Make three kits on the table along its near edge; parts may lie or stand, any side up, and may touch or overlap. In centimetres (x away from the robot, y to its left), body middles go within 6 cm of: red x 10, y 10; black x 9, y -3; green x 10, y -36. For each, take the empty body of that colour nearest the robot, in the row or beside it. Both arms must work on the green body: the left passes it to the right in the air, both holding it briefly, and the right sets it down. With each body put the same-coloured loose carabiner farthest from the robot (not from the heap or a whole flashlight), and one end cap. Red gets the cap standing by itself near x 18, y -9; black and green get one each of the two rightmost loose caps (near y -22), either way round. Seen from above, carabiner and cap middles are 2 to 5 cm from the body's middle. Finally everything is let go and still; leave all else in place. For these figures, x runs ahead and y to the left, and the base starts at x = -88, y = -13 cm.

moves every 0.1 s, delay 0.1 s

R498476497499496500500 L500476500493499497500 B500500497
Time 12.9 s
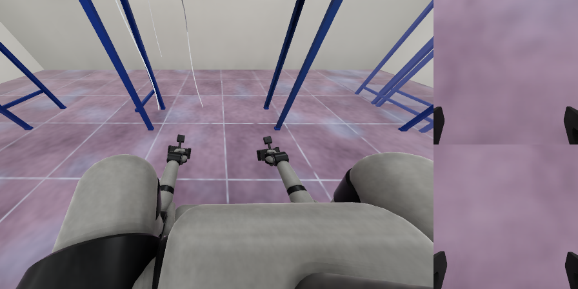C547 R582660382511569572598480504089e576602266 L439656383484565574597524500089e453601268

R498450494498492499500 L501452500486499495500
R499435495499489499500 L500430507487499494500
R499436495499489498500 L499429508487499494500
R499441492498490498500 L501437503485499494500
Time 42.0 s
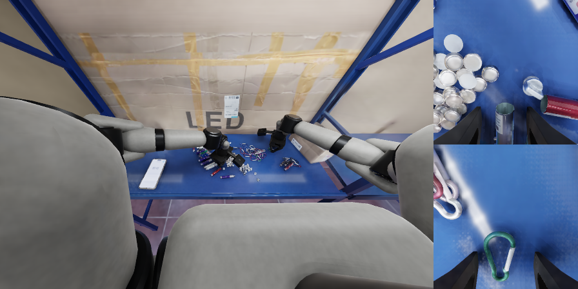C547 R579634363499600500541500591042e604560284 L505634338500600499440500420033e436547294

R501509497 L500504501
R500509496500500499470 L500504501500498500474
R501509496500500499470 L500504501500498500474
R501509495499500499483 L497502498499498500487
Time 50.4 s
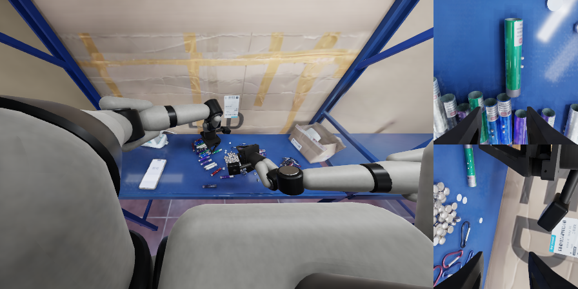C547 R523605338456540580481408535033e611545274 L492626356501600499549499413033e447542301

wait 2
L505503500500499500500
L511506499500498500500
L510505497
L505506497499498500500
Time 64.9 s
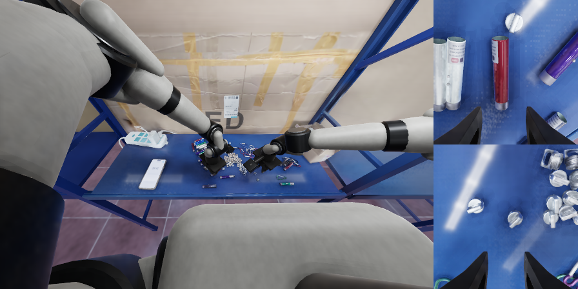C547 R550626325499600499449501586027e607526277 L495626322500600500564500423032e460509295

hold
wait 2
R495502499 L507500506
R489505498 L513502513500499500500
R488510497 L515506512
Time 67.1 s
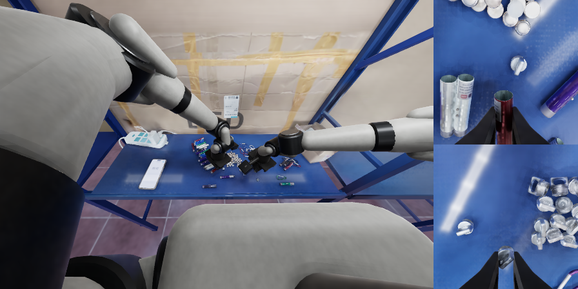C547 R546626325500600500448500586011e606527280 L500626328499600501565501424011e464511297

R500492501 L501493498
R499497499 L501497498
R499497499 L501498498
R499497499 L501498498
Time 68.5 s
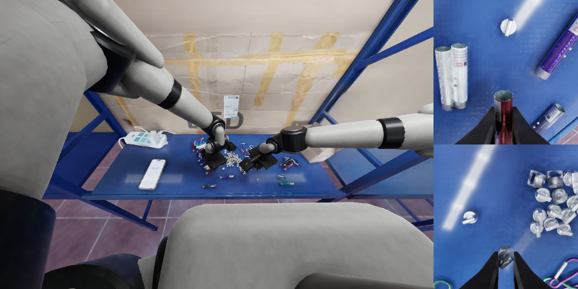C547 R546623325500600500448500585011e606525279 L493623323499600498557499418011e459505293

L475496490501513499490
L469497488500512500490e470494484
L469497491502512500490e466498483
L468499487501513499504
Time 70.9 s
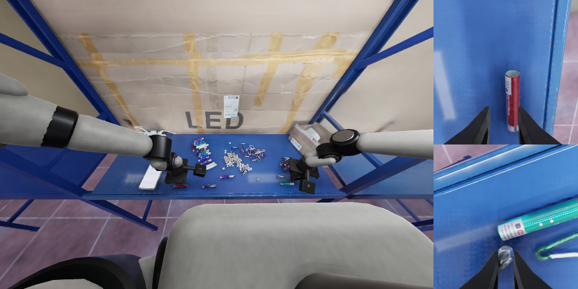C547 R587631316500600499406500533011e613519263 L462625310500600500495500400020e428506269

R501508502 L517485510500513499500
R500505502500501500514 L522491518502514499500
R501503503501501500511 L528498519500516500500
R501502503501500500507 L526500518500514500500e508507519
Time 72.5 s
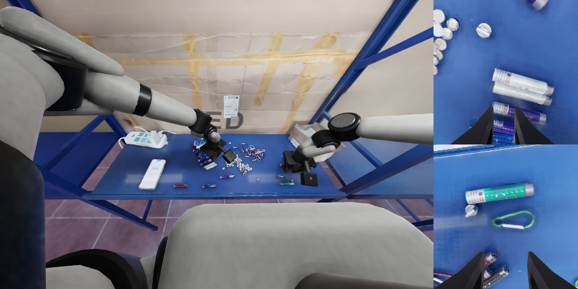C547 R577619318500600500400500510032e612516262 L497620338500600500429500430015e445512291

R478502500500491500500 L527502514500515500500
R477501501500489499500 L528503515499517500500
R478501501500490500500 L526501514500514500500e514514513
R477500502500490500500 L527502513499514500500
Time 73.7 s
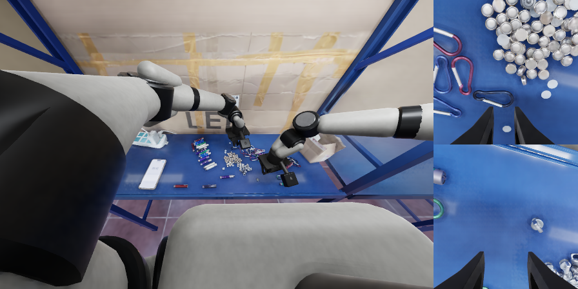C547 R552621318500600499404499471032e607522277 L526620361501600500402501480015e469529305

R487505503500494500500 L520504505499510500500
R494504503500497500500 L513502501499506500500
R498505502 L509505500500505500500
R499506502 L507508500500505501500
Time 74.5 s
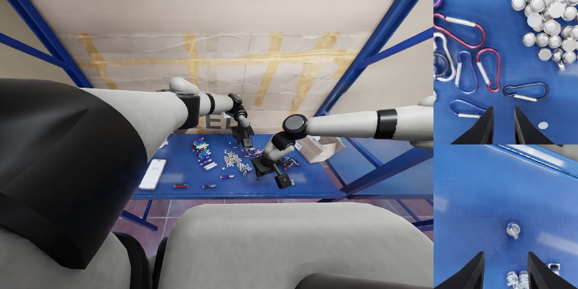C547 R549624317500600498407499464032e605525280 L531624365499600500400499491015e480535307

R497506503 L509506500499504499500
R498505502 L509504498499503499500
R499503502 L508502496
R500501503 L506500497
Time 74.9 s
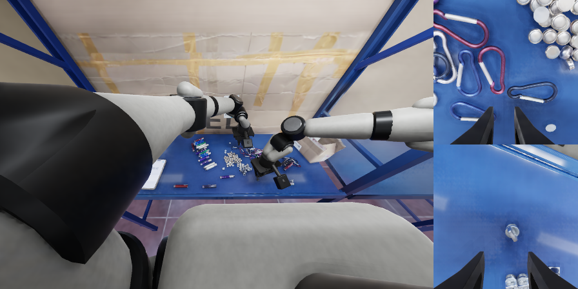C547 R548625318500600499407500464032e605526281 L532626366499600500400499493015e483537307

R500501503 L505500497
R500502502 L505500497
R499501502 L505500498
L504500498
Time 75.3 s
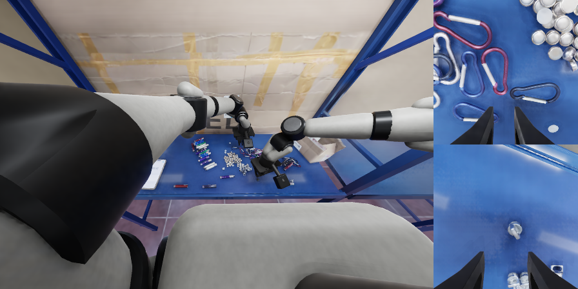C547 R548626318500600500407500464032e605526281 L533626365500600500400500493015e483537307

L502500498
hold
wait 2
R499503496 L497502492
R498506493 L496504484
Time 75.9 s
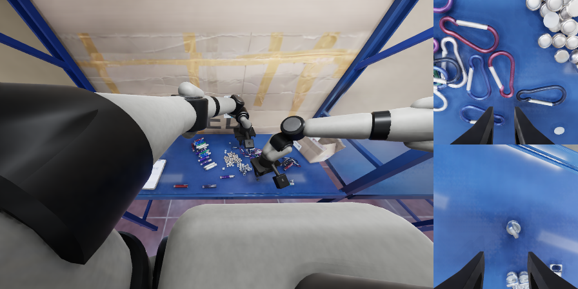C547 R548626319500600500406500465032e604526281 L534627363500600499400500496015e483537307

R498509491 L495507488
R498509492 L492508497
R498509495 L494511501
R498509496 L498512501
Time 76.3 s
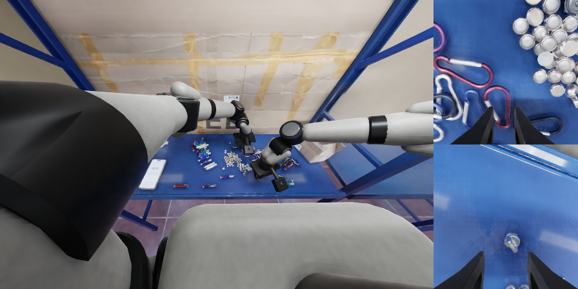C547 R548630317500600500406500465032e605528282 L533630359500600499400500496015e479538307

R498508497 L498511502
R500507498 L502508500
R501506499 L503504500
R501505498 L502503501
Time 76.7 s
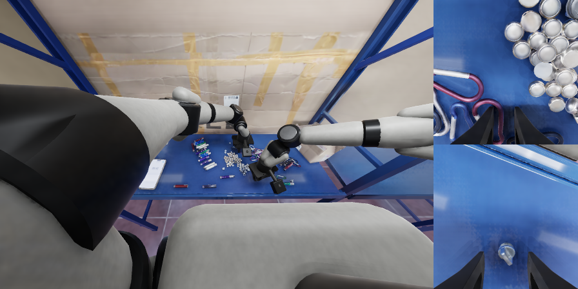C547 R547632317500600500407500464032e604530283 L532634359500600499400500495015e479539307

R500503498 L502502502
R500501498 L501502501
R500500498499500499475 L500502501501499500485
R501500498499500499475 L500502501501499500485
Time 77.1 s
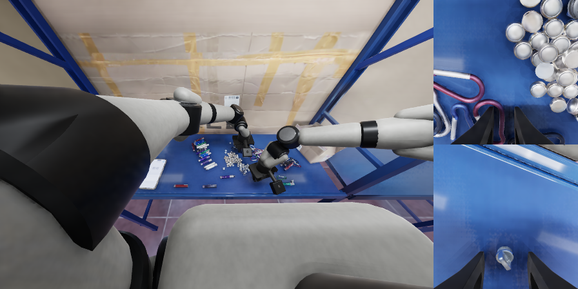C547 R547633317500600500407500464026e604531283 L533634359500600499400500496009e480540307

R501500498500500499488 L498502501
R502500498 L498502501
R502500499 L498502501
R502500499 L498502501
R501487499 L497488501
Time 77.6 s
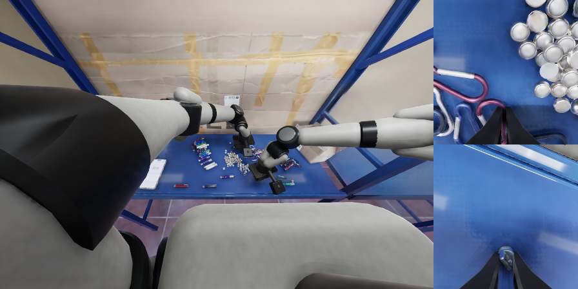C547 R547633317500600500407500464010e604530283 L533634359501600499400501496003e479539307

R501474499 L497474502
R499469502 L497468503
R502473503 L494471506
R501484503 L495483504
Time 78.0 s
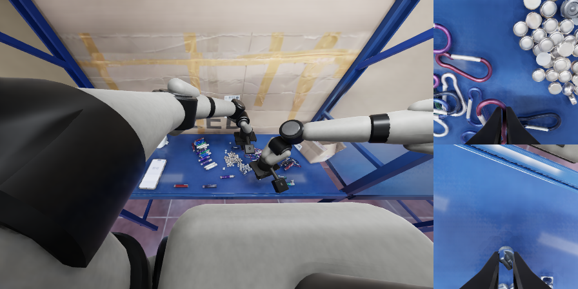C547 R547625315501600499406500465010e604526281 L534625358501600499400501496003e477535307

R500491503 L496493503
R500495502 L497497502
R500496501 L498497502
R500496501 L498497502
R499496501 L498497502
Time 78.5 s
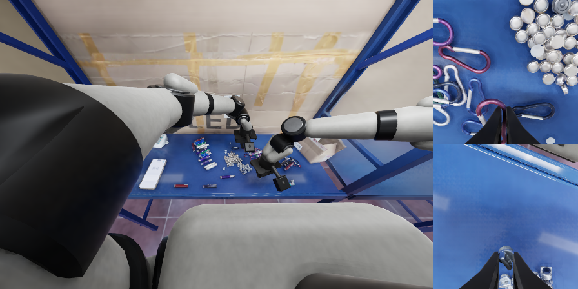C547 R547624316501600499406501465010e605524280 L533624358501600500400501496003e477533307

R499497501 L499497502
R499498501 L499498502
hold
hold
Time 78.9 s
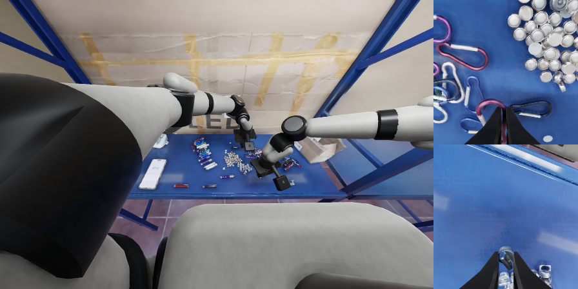C547 R547624316501600499406500465010e605524280 L533623359500600500400500495003e476532307

hold
L487498493500498500497
L474497485500497500497
L473499489
L473498491500497499497
L473498485500496499497
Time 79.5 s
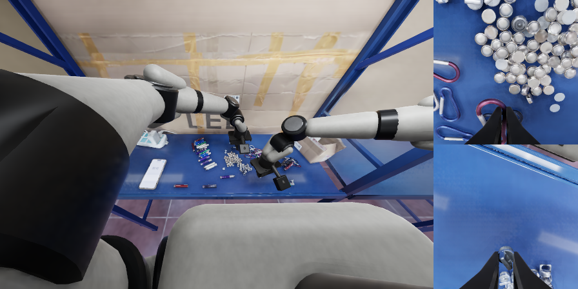C547 R547624316501600499407500465010e605524280 L525622354500600500400499492003e468528305

L468498481500496499497
L476498490500497499497
R491498500500504501500 L476498490500497499497
R483497500500508500500 L474498484500497499497
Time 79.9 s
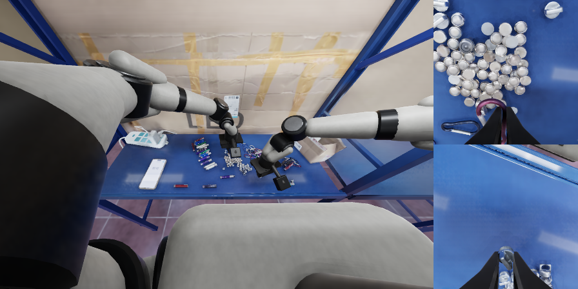C547 R547623316501600499406500465010e605524280 L514622348500600500401500488003e458523301

R477497501500510500500 L469499480500497500497
R482499499500506501500 L477498490501497500497
R480499498500507501500 L478498489500497499497e480493489
R476499499500511500500 L474500484500497499497e477493486
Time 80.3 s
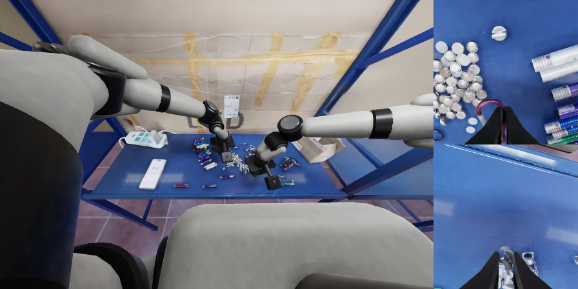C547 R540622317500600499402500479010e603525282 L504621341500600499401500483003e449517296

R471499497500511500500 L467501482500496499497
R479500496500507500500 L475501489
R481502496499507500500 L478500489501498499497
R477503496499511500500 L474500484501497499497
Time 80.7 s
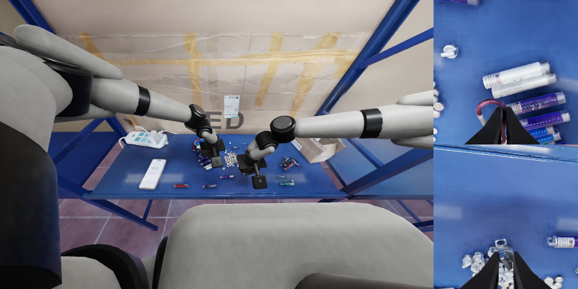C547 R531621317501600500400501493010e601526285 L493621336500600500402500479003e442515290

R471502495499512501500 L468502480500496500497
R479501494499507501500 L476500490
R480502496499507500500 L479499489500498499497
R477503497499511500500 L475500484500498499497
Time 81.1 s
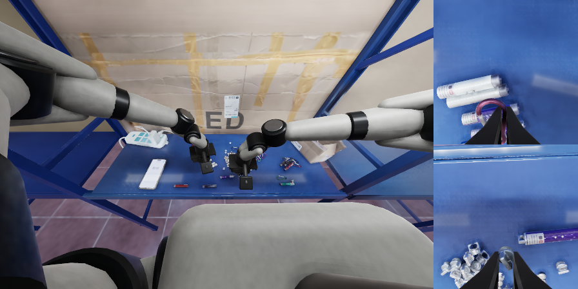C547 R523621317501600500400501507010e598530289 L483621330500600500403500474003e436511283

R470502495499511501500 L467502480500497499497
R479502495499507501500 L478501487
R478502496500508501500 L479500487500498499497
R473502498500512500500 L475500482500498499497
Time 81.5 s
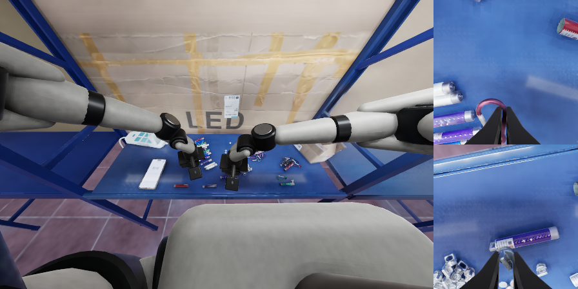C547 R515621316501600500402501522010e594534293 L473621324500600501405500470003e431509277

R468502495499512500500 L471502479499497499497
R467508495499513501500 L472508482499497499497
R467515497500516501500 L475515482500498499497e485508486
R479513497500510500500 L486512486e488508491
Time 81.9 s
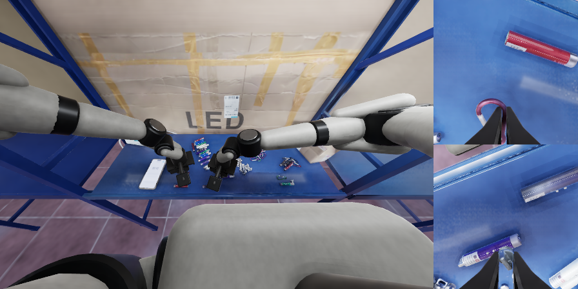C547 R502624315499600500409500542010e587540298 L460624318499600501406499466003e428508271

R491517496499505500500 L497507491
R497524498500506500500 L504500499
R500525501500506499500 L503510500500500499497
R497518497 L501521498
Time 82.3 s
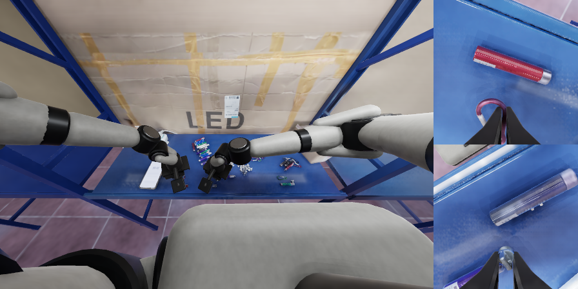C547 R500631314501600498413502549010e583546300 L459627316499600500407500464003e425511269

R496509500501500501511 L502518497
R498505501501500501511 L503508497
R499503501501500500508 L503501500
R499503501 L502501500
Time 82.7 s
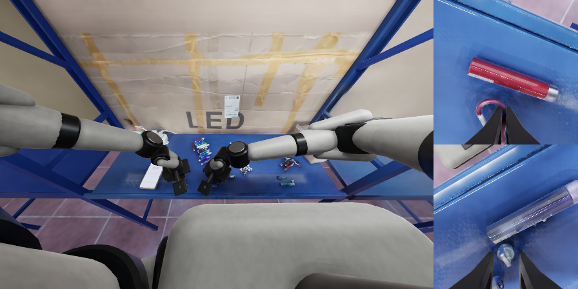C547 R500633314500600498413501549019e582548300 L459631315500600499407500464003e425513271

R499502500 L502501500
R499502500
R500487502501503501500 L500506499
R500473502501505501500 L500511499
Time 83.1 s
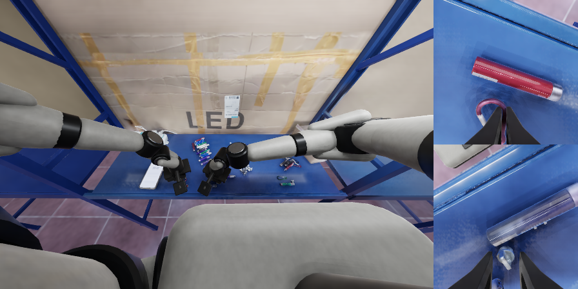C547 R500633314500600499413501550020e582547300 L459631316500600501406500465003e425513272

R505467508500510500500 L500509498e496509502
R513468521500516499500 L501504497e495506499
R513481515500512499500
R515492516499511499523 L499500496499499500514
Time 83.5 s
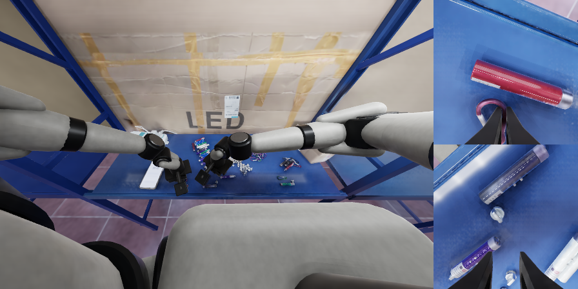C547 R501622319499600500421499561020e584544300 L459634316501600501406501465003e425515272

R517497522498514500523 L499500497499499501511
R517498523499513500512 L499500497499499501509
R520501523500513499500 L501487498499501500500
R519501524499515499500 L502475498499503500500
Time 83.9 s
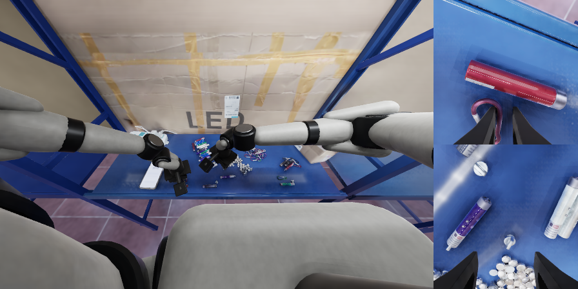C547 R506620327499600500431499573042e587543299 L459634315500600500406500465013e425515272

R517500523499513499500 L500475501
R517499522499512500500 L508477508501504500519
R517500521499513500500 L520476508500508500519
R519500524500513499500 L523477508500509500511
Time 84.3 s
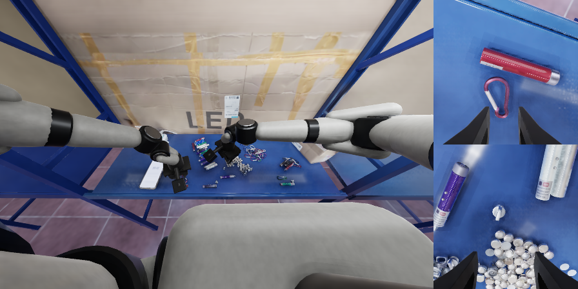C547 R511620336499600500445499583042e588544298 L461625316500600500405500469025e425511269

R518501522499513499500 L528486511500509500500
R517500522498513500500 L531495510499510500500
R516500522499513500500 L534498510499510500500
R516500521499513500500 L533499510499509501500
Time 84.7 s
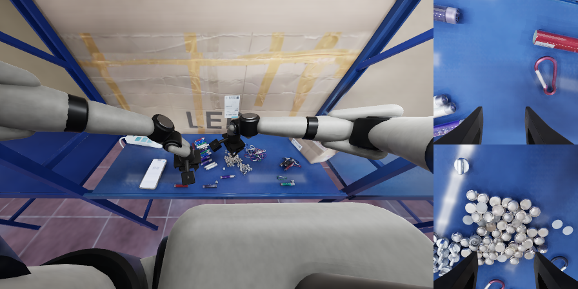C547 R519620347500600501461499592042e588545299 L473620321501600501402501482031e429510274

R515500521498513500500 L534500510499509501500
R514499521499513500500 L534499510499510500500e512511521
R512500520499512501500 L533500509499510500500e513512521
R512503520499512501500 L532501509499509501500
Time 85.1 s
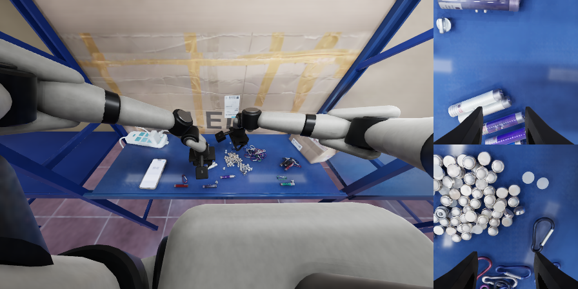C547 R526621358500600501480499598042e587547299 L488620327501600501400501495031e435514284

R513503521499513501500 L531500509499510501500
R508507514499509501500 L532500510500510500500
R502509507499505501500 L526502508500508500500
R500510503 L522502506499507501500
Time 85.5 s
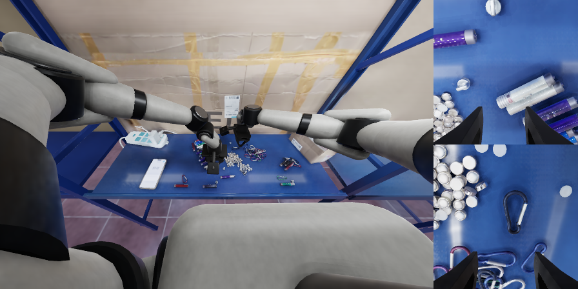C547 R530624364500600499493501600042e585549300 L500621331501600501400501507031e441518292

R500507505500502500500 L518501505499506501500
R501504506 L515500505500505501500
R499501504 L509504502500503501500
R499499502 L505506502
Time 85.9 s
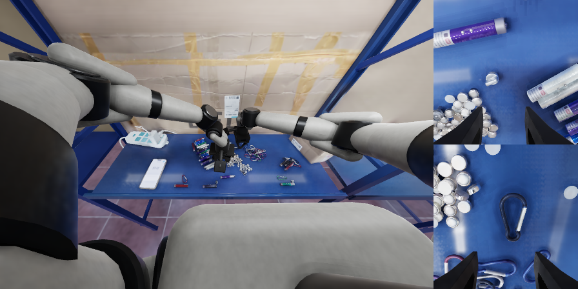C547 R531627364501600499495501600042e584551301 L506622333501600500401501513031e445520295

R499498502 L503506502500502500500
R499498502 L504505503
R499498502 L505504502
R499498502 L506504501
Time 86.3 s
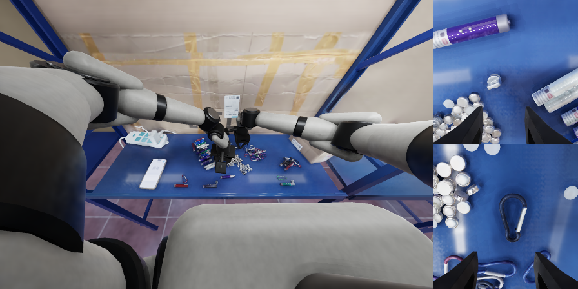C547 R531627365500600499495501600042e584551301 L506625333500600500401500514031e447523297

R499498501 L505503502
L503501502
L503499501
L502498501
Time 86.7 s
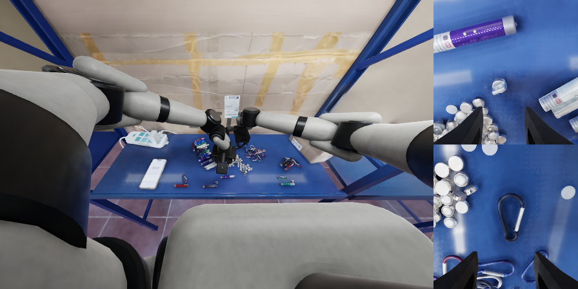C547 R531626365500600499495501600042e584551301 L507626333500600500401500515031e448524298

L502498501
L502498501
L502498501
L502498501
L501498501
L501498501
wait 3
R492502502 L500503497
R484504503 L501507494
